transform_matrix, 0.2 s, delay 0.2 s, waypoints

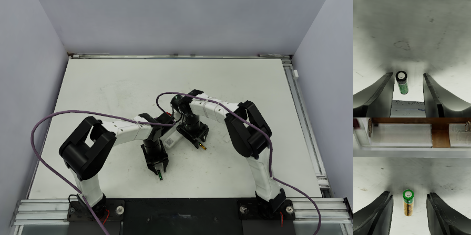R 271 -78 12, -7 -7 -99, 71 -70 0, 30. L 154 83 12, -19 -8 -98, 32 -95 2, 29. Camera -159 13 945, 51 0 -86, -1 -100 -1
right matrix: 0.700 0.710 -0.074 0.271 0.706 -0.704 -0.073 -0.078 -0.104 -0.001 -0.995 0.012; gripper: 0.030
left matrix: 0.929 0.316 -0.192 0.154 0.305 -0.949 -0.083 0.083 -0.208 0.019 -0.978 0.012; gripper: 0.029

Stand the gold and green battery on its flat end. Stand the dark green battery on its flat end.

right matrix: 0.708 0.702 -0.080 0.269 0.698 -0.713 -0.073 -0.078 -0.108 -0.005 -0.994 0.005; gripper: 0.000
left matrix: 0.924 0.320 -0.208 0.149 0.314 -0.947 -0.061 0.089 -0.217 -0.009 -0.976 0.006; gripper: 0.000
